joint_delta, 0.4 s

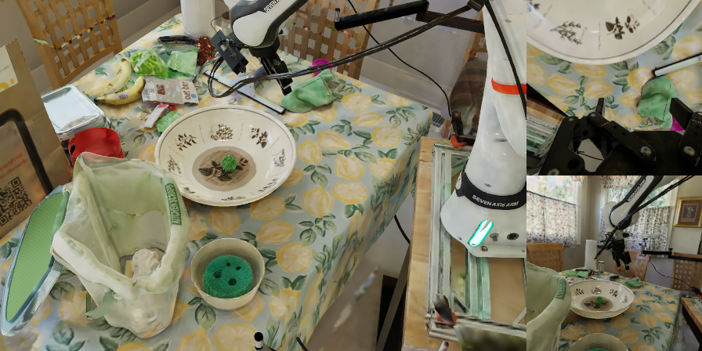R joints 7 21 -30 -119 -5 126 122, 470 -245 157, -29 -15 -95, 61 -79 -6, 88. Camera 278 833 977, 14 -68 -72, -98 -22 1

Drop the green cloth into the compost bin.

R458564488529508535487500
